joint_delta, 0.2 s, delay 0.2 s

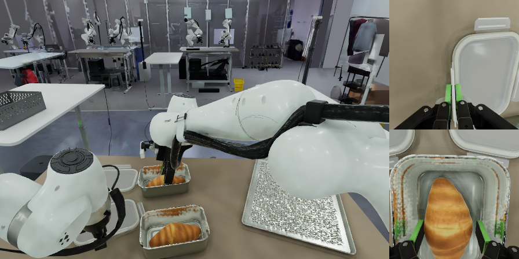R joints 32 43 5 -75 11 124 -69, 597 80 26, -5 25 -97, 98 18 0, 78. L joints 18 -31 -60 -163 -22 153 -135, 354 223 30, 30 13 -95, 86 40 32, 4. Camera -80 -44 573, 90 1 -44, 1 -100 -1

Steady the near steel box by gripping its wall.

R500432502477483462478499 L459448558516495427522496
